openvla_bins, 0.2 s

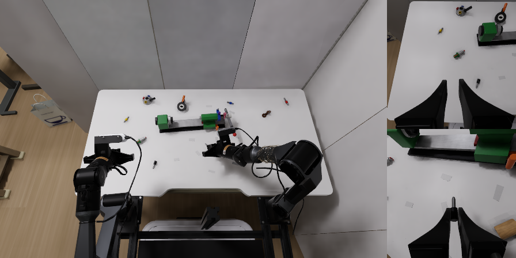R 77 82 1004, -50 -7 87, 86 -20 47, 10. L -287 83 804, -4 -22 98, 100 -5 3, 16. Camera 1012, 0 -46 -89

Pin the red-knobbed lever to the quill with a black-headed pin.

137 111 127 104 137 168 0 128 128 128 128 128 128 42
